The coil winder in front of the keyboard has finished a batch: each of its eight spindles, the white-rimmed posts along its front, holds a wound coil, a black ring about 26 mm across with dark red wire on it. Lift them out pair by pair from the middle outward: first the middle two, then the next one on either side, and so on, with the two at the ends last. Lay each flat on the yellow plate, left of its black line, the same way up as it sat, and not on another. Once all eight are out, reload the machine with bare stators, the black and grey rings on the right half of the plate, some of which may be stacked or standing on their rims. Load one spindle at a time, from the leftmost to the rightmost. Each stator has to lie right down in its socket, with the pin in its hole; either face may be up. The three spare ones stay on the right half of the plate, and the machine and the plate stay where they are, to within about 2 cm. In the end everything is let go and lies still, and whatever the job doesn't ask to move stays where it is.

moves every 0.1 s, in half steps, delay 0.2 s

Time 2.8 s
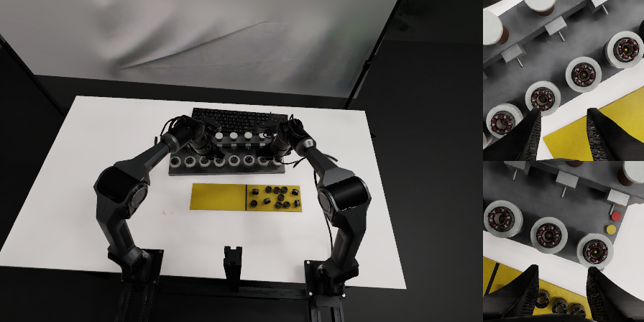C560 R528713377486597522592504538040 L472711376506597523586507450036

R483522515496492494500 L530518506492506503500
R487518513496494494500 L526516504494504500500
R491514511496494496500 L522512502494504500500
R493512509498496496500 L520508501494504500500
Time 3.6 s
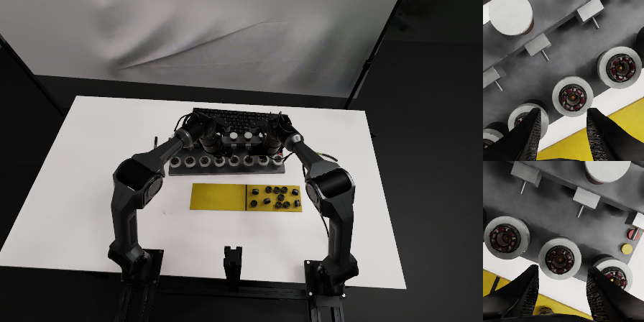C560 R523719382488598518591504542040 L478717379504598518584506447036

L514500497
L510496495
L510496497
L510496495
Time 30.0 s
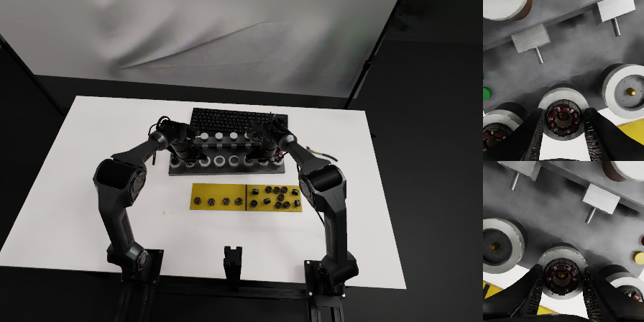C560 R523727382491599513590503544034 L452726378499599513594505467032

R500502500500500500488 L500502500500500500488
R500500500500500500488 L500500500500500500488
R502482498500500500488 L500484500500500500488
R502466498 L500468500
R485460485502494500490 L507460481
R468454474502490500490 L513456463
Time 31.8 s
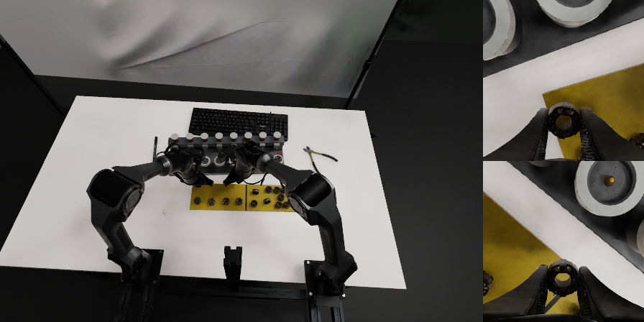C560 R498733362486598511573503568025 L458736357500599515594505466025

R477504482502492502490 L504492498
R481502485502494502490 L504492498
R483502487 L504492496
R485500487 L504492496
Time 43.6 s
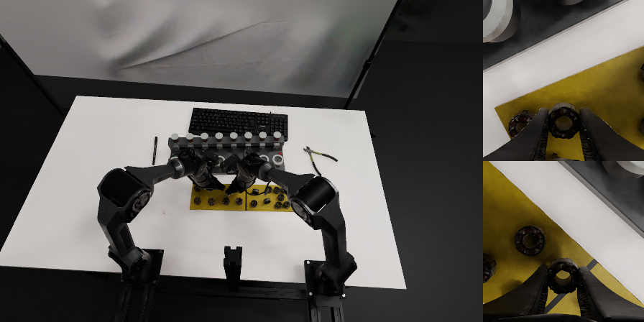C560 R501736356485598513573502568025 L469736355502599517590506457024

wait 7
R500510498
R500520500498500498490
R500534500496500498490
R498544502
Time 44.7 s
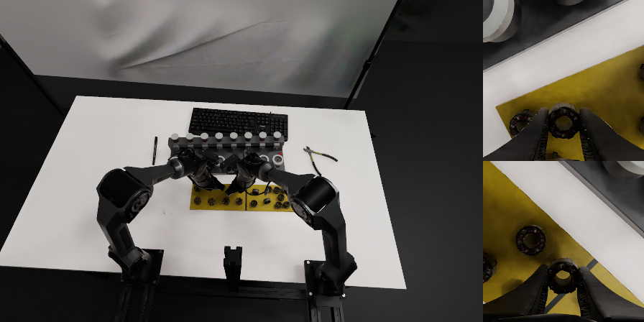C560 R501736356485598512573502568025 L469735355502599517590506457024

R498536504 L500510500
R496522504 L500520500498500502490
R496510504 L500534500
R494508502 L500546502496500502490
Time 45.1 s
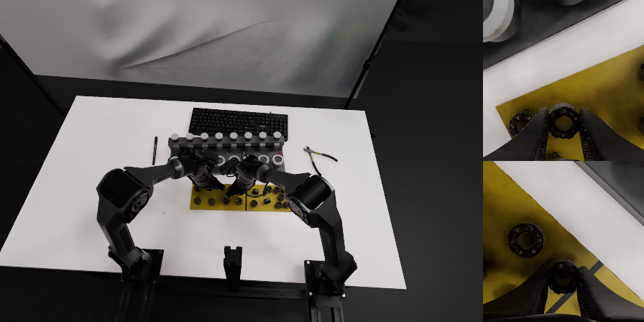C560 R501741355487599511573502568025 L469736355502599516590506457024

R496506502500500500514 L500536502
R496504502500500500509 L500522502
R498476502498502500500 L500510502
R498446502498504500500 L500508502
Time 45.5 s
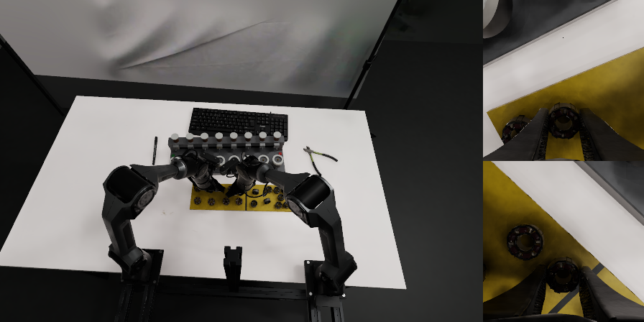C560 R501742355487599511573502568034 L469740355500599515590506457024

R528442494494516498500 L500508502500500500514
R557446486490526497500 L500506502500500500509
R553466488490522499500 L500504502
R565484483488524497500 L500488502
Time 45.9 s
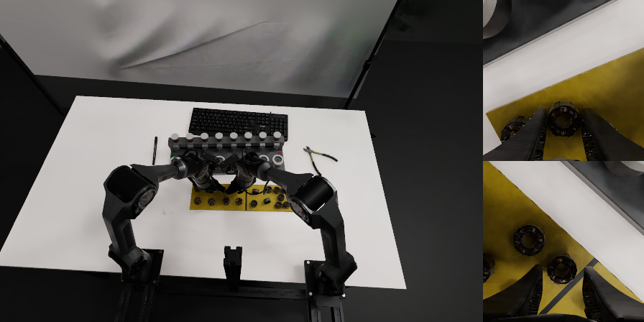C560 R503735356487599511576503564033 L469740355500599515590506457034

R575492479486526497500 L498470502500502500500
R586494474484530497500 L496456502500504500500
R592492473484534497500 L510450503502510498500
R592492473484534497500 L524452500502516498500
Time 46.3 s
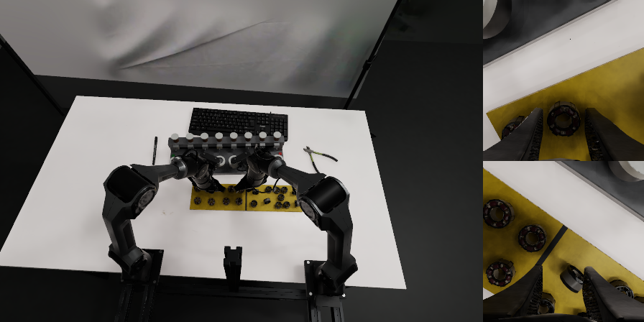C560 R514733354490599507584505553033 L469738355500599515590506456033

R590492472486532495500 L532458500502518498500
R588492472486532495500 L550468496502522496500
R588492472484532497500 L566478495502526496500
R590492472484532497500 L576486495502528496500
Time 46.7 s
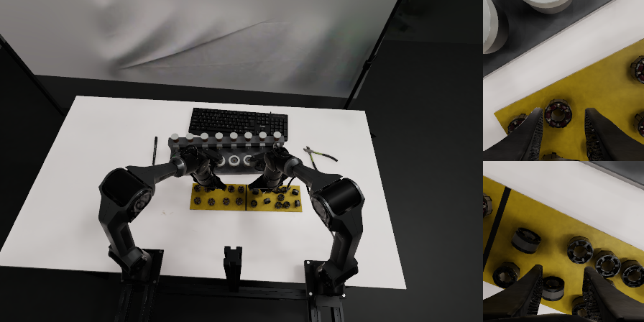C560 R528732351492600502593506537033 L472733356502599516585506449033

R590492472484532497500 L580494492500530496500
R588492470484532497500 L580498492500530496500
R586492470484532497500 L578498493500530496500
R586492468484532497500 L580498492502530496500
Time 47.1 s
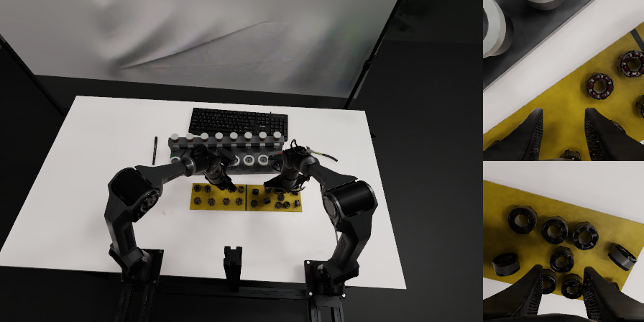C560 R543731349494600496598507520033 L485732356507598517576505435033

R588492468484532497500 L580496490502530498500
R588492468484532497500 L580496490502528498500
R588492468484532497500 L584496490500530498500
R586492468484532497500 L588496492500532496500
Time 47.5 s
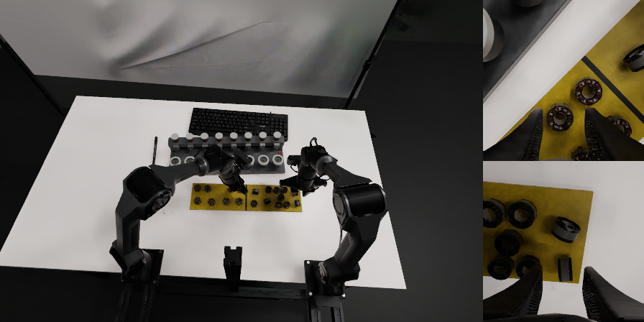C560 R557731346494599490600506502033 L497733356512598517565505424033

R574492469486526497500 L578496491500530496500
R546494477490516497500 L578496491500530496500
R523494482492508499500 L574496491500528498500
R509494485494502498500 L570494491500526498500
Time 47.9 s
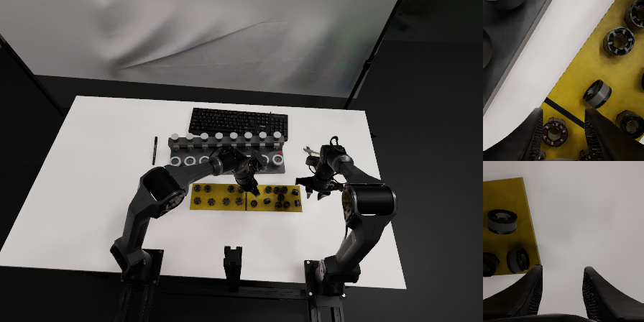C560 R568730343493599486599505486033 L510733356517597515551505414033

R507496487 L551494490500520498500
R505496490 L541494489500518498500
R505496490 L535494491500514498500
R505496492 L533494492500514498500
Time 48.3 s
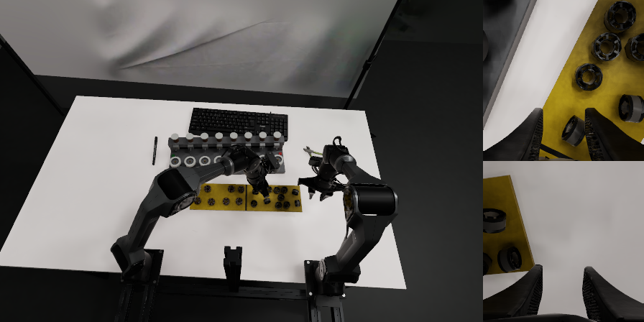C560 R569730343493599485599505486033 L519734356519597514540505409033

R504496494 L529494490498512498500
R502498498 L525492490498510498500
L523492490498508500500
L524492492498508500500
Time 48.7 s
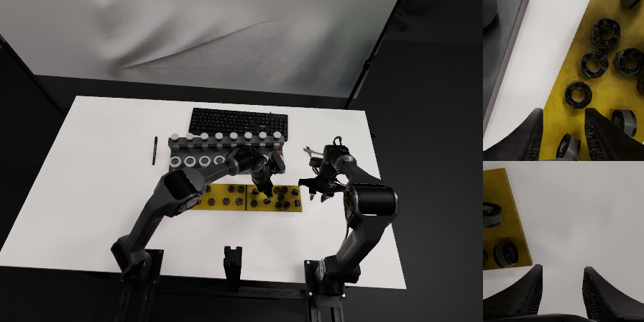C560 R569729341493598483599504486033 L523734356521597513535505406033

L524492492498508498500
L518494493500508498500
L511494491500506498500
L509492491
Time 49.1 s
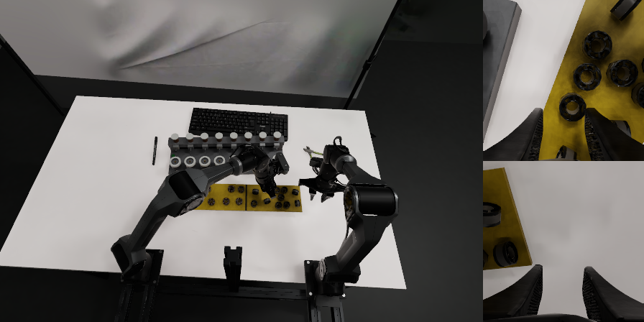C560 R569729341493598483599504485033 L526735356522597512531505405033

L508492493
L508492493
L508492495
L508492495
L506492496
L502496496
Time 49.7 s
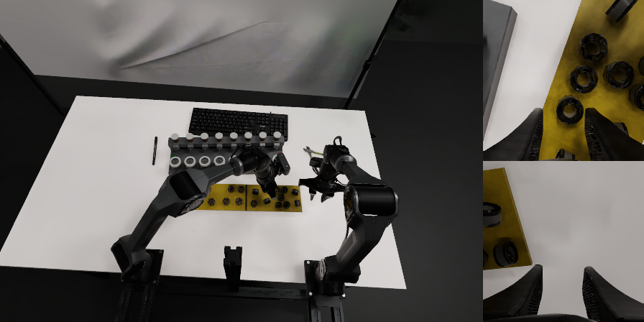C560 R569729341493598483599504485033 L527734356522597512530505405033

L500498496
hold
hold
hold
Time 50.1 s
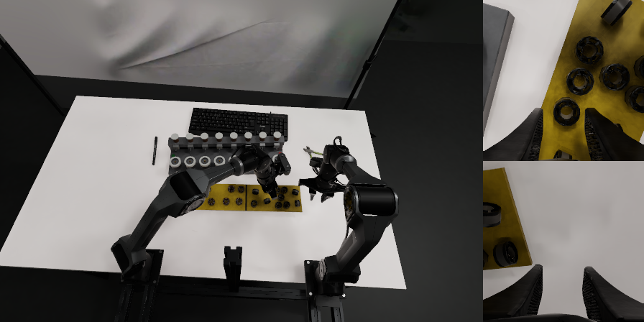C560 R569729341493598483599504485033 L527734355522597511530504405033

hold
L504506498
L508514495
L506524496498500502500
L504532500
L502538502498498502500
L502540504498498502500
L501530508
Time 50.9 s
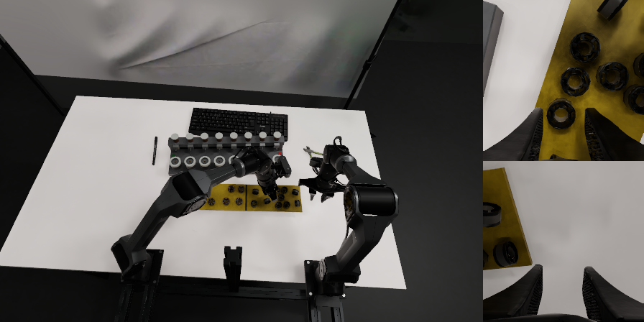C560 R569729341493598483599504485033 L527738354521597510529504404033

L501516510
L501504512
L503500512
L503500510
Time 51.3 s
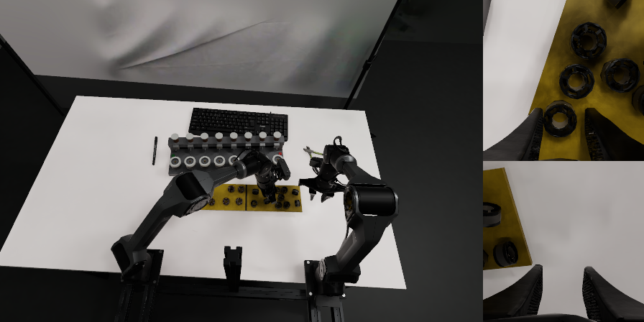C560 R569729341493598483599504485033 L527741354519598509529503404033

L503500510
L501500510502498498479
L501500510502498498479
L501500508502498498488
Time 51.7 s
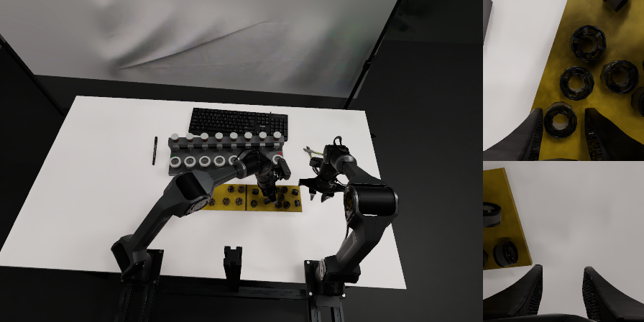C560 R569729341493598483599504485033 L527741354520598509529503404025

L500496506502498500488
L500474502500498500488
L500452498
L480440503500488500490
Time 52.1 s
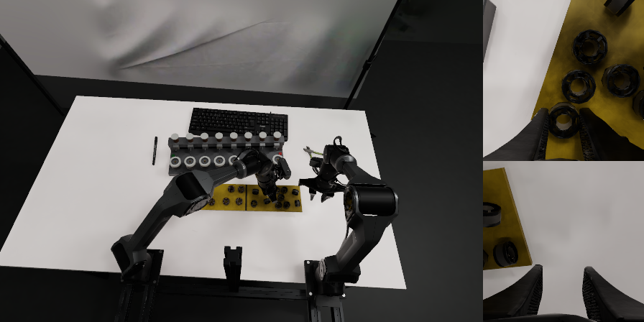C560 R569729341493598483599504485033 L528740355521597510529503404024

L463432511500480500490
L437442520502474502490
L417462524500472504490
L409476522500474504490
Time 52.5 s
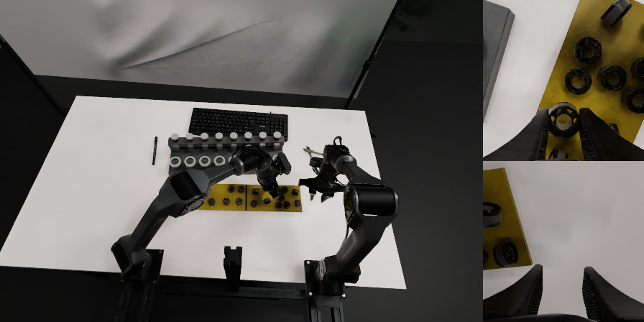C560 R569729341493598483599504485033 L525731356522597512536503407024

L411478524502474502490
L414474526502474500490
L416472526502472500490
L414474526502472500490
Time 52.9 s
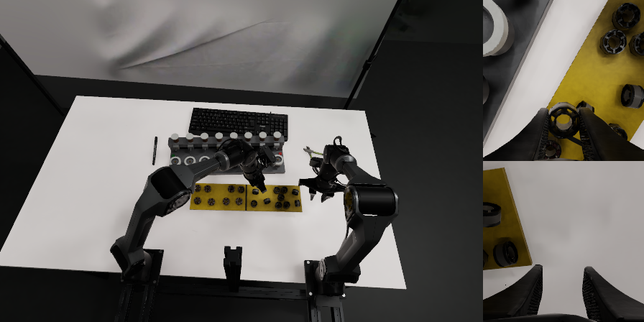C560 R569729341493598483599504485033 L511727359518597514549503413024

L412476526502472500490
L411476524502474502490
L411478524504474502490
L411482524504474502490
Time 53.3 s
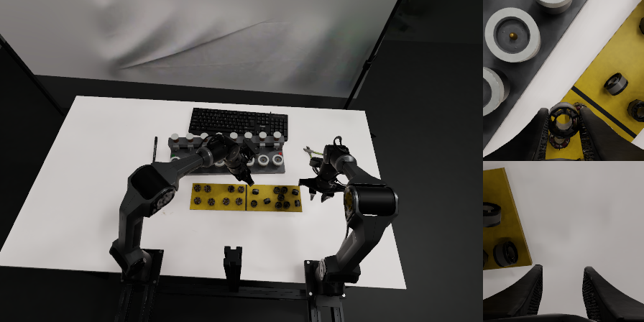C560 R569729341493598483599504485033 L498723362516597516562503421024

L411484524502474500490
L409490524502474500490
L409494524502474500490
L411496522502474502490
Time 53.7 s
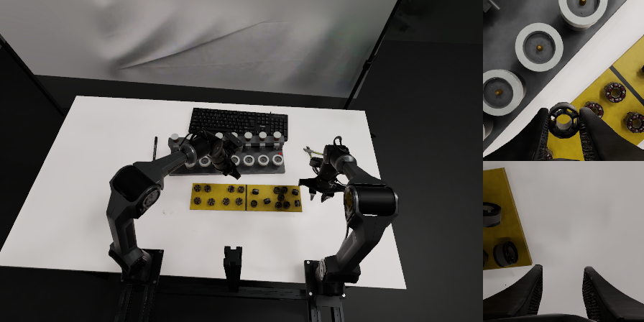C560 R569729341493598483599504485033 L484720366513597519572504431024

L411498522502474502490
L409500522502474502490
L409500522502474502490
L409500522502474502490
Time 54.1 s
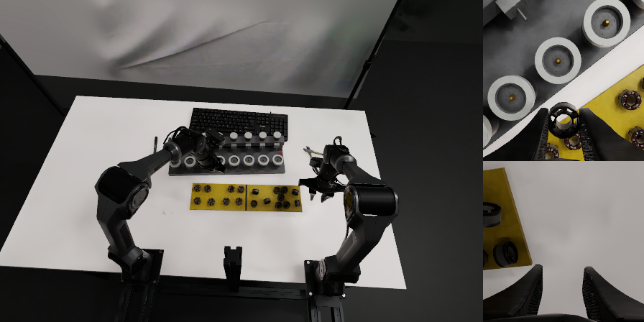C560 R569729341493598483599504485033 L470720370511597521581504442024

L409500522502474500490
L411500520502474500490
L413500520502476502490
L423500515502478502490
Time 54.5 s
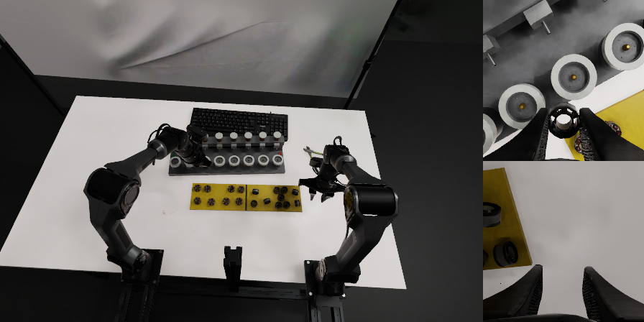C560 R569729341493598483599504485033 L456721374507597523589504455024

L435500513500482502490
L447500510500484502490
L458500507500488502490
L466504504500492502490
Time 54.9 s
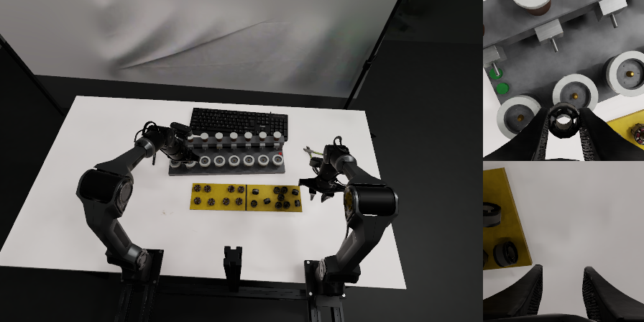C560 R569729341493598483599504485033 L446721377505597524594504466024

L470506502500494502490
L474508502
L476510500500496502490
L478512500
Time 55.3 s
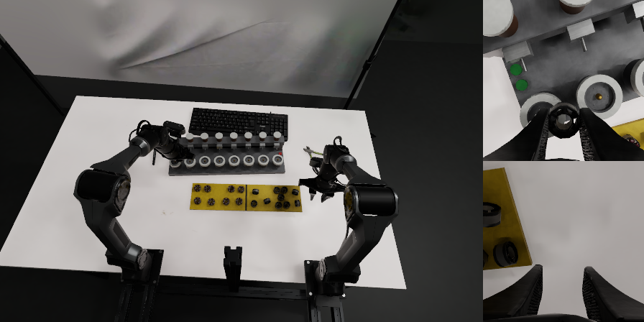C560 R569729341493598483599504485033 L442721378504597525595504470024

L480514499500496502490
L480514499
L486512497
L492510495
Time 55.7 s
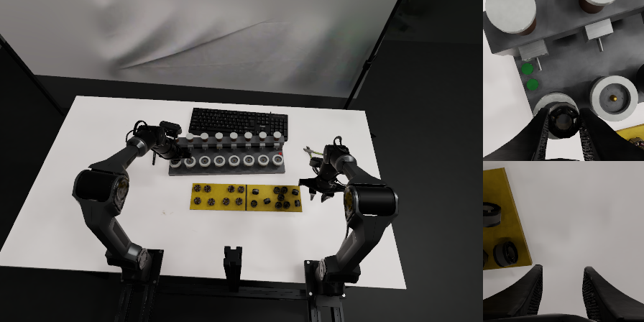C560 R569729341493598483599504485033 L439722379503597526596504472024

L496508494
L496508494
L496508494
L496508494
L496506496
L498504498
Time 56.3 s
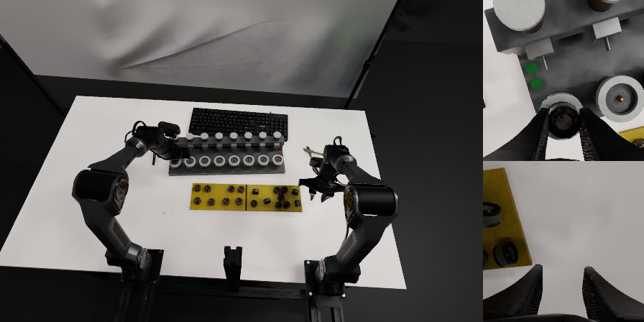C560 R569729341493598483599504485033 L438723379503597526596504472024

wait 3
L498500496
L496502494498500500490
L496502496
hold
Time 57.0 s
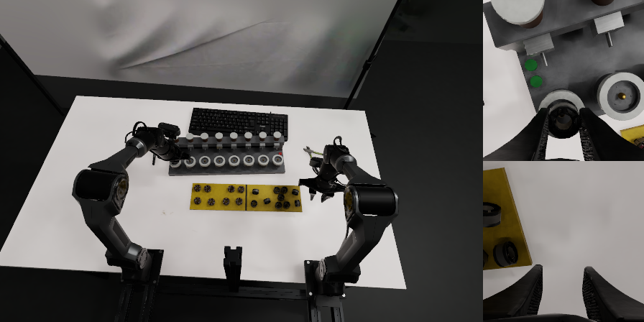C560 R569729341493598483599504485033 L438724378503597525596504472024

L500504498496500500490
L500508498
L500514498
L500518500496500500490
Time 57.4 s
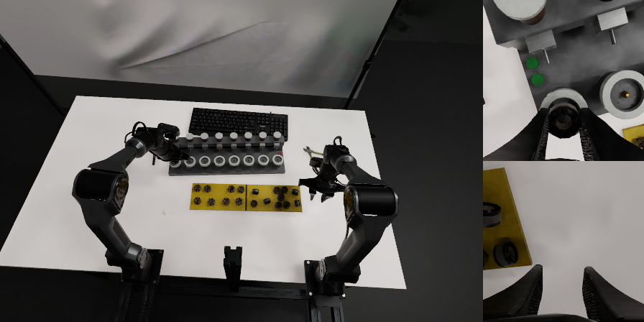C560 R569729341493598483599504485033 L437724378502597524596504472024

L500512500
L500506500
L500502500498500500514
L500500500498500500509
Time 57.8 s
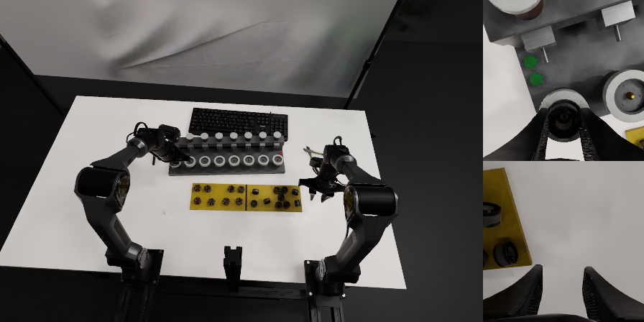C560 R569729341493598483599504485033 L437726378502597522596504472024

L500496498
L500490500
L504470498
L508450497500502500500
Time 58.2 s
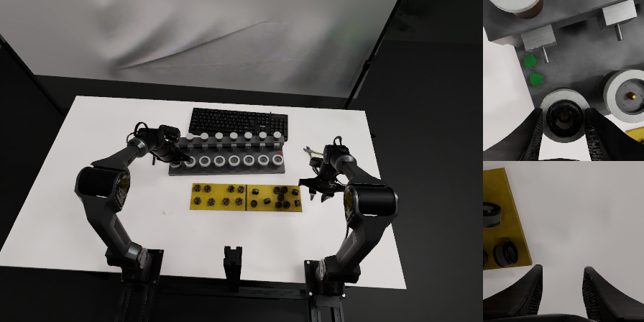C560 R569729341493598483599504485033 L437727378502598522596504472033

L533450486
L558460474504504500500
L556474474
L562486470502504498500
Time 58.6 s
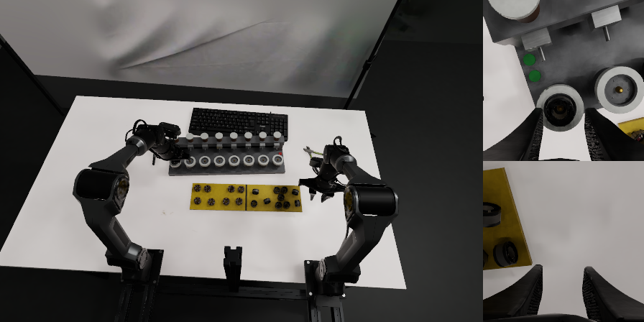C560 R569729341493598483599504485033 L441721377502597522595505471033

L568494463
L577494458502504498500
L560494470
L560496474504502498500
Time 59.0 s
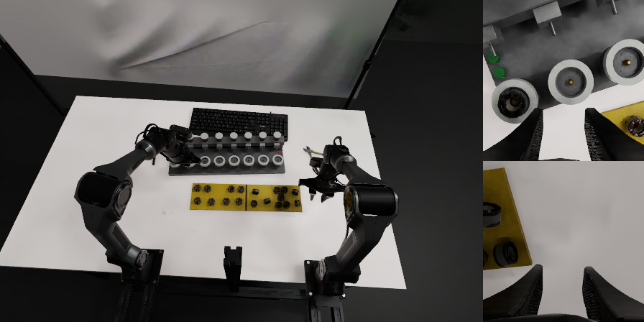C560 R569729341493598483599504485033 L452720371503598522595504468033

L566498471504502498500
L578500464504504498500
L560500472
L560502472
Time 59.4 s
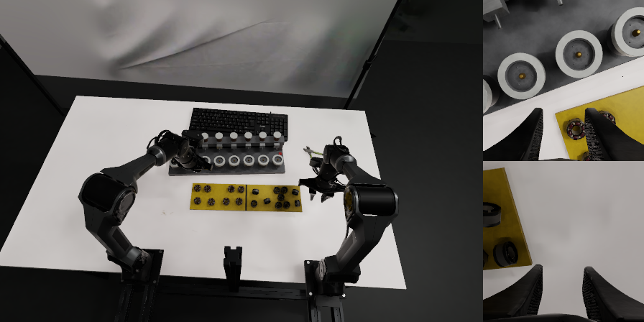C560 R569729341493598483599504485033 L462721366504597523594505465033

L566508469502502498500
L578512462502504498500
L560510472
L560510472502502498500
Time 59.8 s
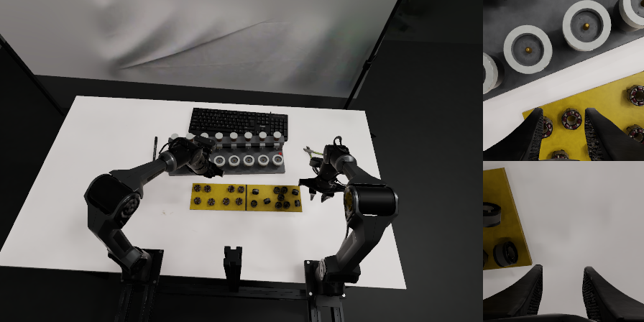C560 R569729341493598483599504485033 L472722361505597524593505463033

L568510471504502498500
L580510466504504498500
L565504477
L565502477504502496500
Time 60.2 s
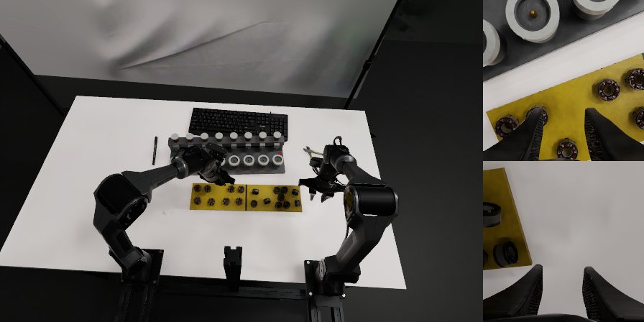C560 R569729341493598483599504485033 L482725355504597524592505460033

L572504473504504496500
L584508466504504496500
L564504475
L564504475502502498500
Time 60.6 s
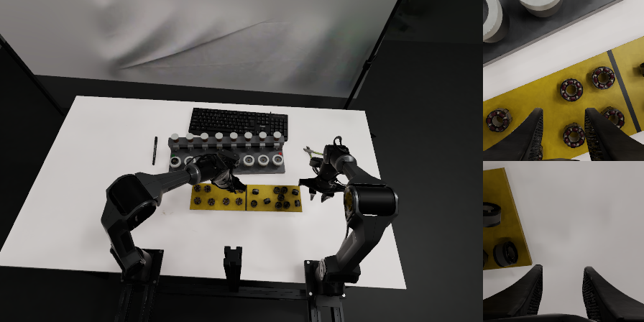C560 R569729341493598483599504485033 L492727350506597525590506458033

L570506473504504498500
L574508467
L560508470
L548508475500502498500
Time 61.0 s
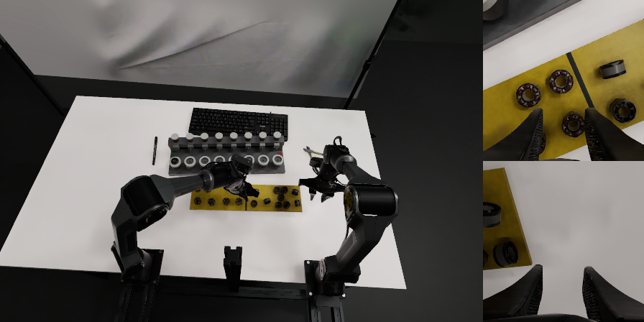C560 R569729341493598483599504485033 L503729346507596526589505455033

L539506479
L533506482
L531504484
L525504486
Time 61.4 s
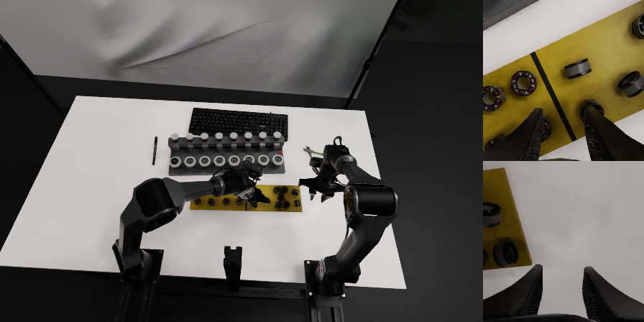C560 R569729341493598483599504485033 L509731343508596526589505454033

L521502488
L519500489
L519500489502500500500
L519500489
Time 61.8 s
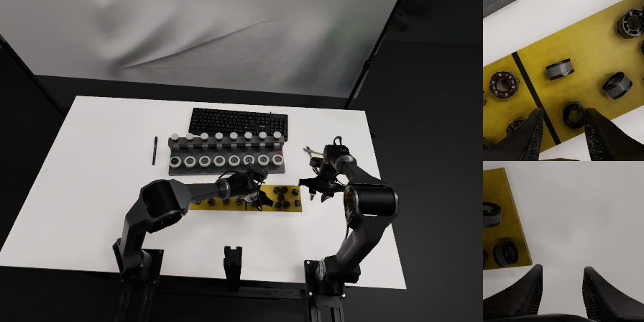C560 R569729341493598483599504485033 L513733341508596526589505454033

L515500491
L510498493
L506496496
L506494498
